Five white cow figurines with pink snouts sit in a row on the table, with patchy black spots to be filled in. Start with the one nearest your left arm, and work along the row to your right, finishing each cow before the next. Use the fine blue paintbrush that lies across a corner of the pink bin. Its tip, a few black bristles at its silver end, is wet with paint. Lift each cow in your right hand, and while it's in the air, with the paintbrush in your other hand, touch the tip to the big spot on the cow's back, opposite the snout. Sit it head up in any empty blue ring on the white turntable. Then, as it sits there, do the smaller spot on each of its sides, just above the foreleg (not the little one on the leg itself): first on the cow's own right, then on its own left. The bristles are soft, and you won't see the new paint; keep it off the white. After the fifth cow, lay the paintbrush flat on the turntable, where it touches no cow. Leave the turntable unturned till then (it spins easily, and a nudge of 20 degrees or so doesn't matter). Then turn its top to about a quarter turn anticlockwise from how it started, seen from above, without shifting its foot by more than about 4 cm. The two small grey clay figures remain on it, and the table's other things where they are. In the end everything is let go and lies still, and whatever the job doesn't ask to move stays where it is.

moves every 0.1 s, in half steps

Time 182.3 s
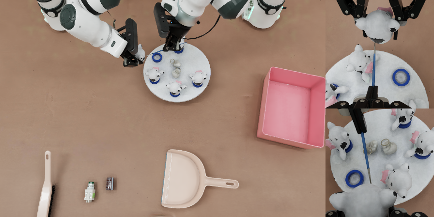C570 R475718386550586514507512401053e380598454 L499710388463593493480499598003e609598456

R502500504504514508490 L591478518500504500497
R507500507507528514490 L591476518499506497497
R511502512509550526490 L584478515500512493497
R514500512506548523490 L562484515501510496497
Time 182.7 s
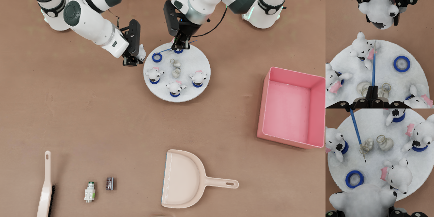C570 R475718387545589512492517402053e380598454 L508708388465593493482501598003e613596461

R518498517505558525490 L557488512502516494497
R510496514503550521490 L545494511502512497497
R507496514502560523490 L559494509504520491497
R504496512499556519490 L552492509504516493497
